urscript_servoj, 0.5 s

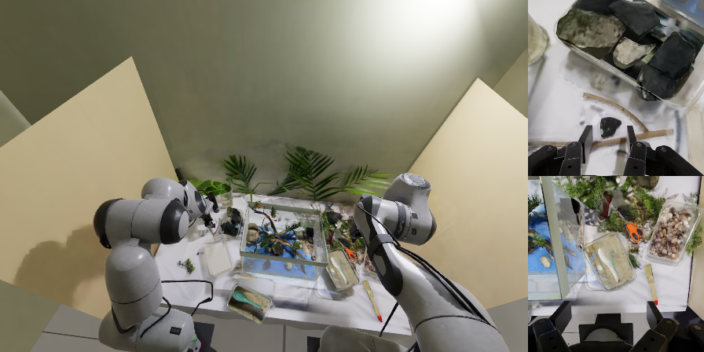R joints -8 -39 -2 -143 -1 104 -8, 341 -374 354, 0 0 -100, -4 -100 0, 88. L joints 0 21 3 -132 -34 151 94, 532 313 39, 6 -25 -97, -88 -46 6, 43. Camera -73 -5 1109, 68 4 -73, 10 -99 3
servoj([-0.1477, -0.6739, -0.0288, -2.4975, -0.0180, 1.8204, -0.1445]) # right
rq_move(1) # right
servoj([-0.0043, 0.3673, 0.0605, -2.2952, -0.5897, 2.6396, 1.6413]) # left
rq_move(131) # left

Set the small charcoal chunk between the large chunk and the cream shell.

rq_move(0) # right
servoj([-0.0167, 0.4066, 0.0511, -2.2863, -0.6030, 2.6819, 1.6147]) # left
